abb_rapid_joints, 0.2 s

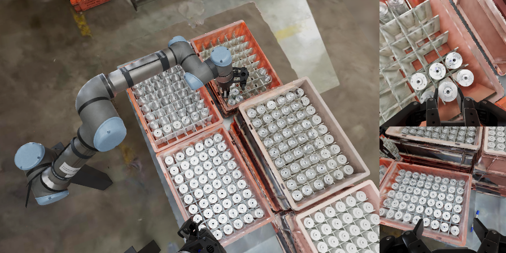R joints -71 -52 -111 -76 82 16, 375 -362 420, 52 2 -85, 0 -100 -2, 88. L joints -97 -143 -43 -74 83 36, 846 32 113, 14 -14 -98, -70 -72 0, 35. Camera 370 -273 1265, 19 24 -95, 78 -63 0
T_ROB_R: MoveAbsJ [-71.4,-52.3,-111.1,-76.3,81.5,16.1], vmax, fine, tool0;
T_ROB_R: g_MoveTo 87.6;
T_ROB_L: MoveAbsJ [-97.4,-143.3,-43.2,-74.1,83.0,36.1], vmax, fine, tool0;
T_ROB_L: g_MoveTo 34.7;

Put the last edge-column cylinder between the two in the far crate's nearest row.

T_ROB_L: MoveAbsJ [-97.3,-143.4,-43.6,-73.5,82.9,36.1], vmax, fine, tool0;
T_ROB_L: g_MoveTo 0.0;
